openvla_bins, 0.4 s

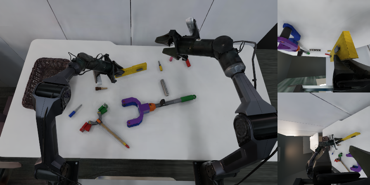R 93 -184 699, -80 -20 57, 47 38 79, 66. L -93 -114 939, 69 10 71, -30 -86 41, 15. Camera 903, 3 -41 -91

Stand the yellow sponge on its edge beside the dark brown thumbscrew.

128 128 128 128 128 128 172 124 130 136 129 125 132 0
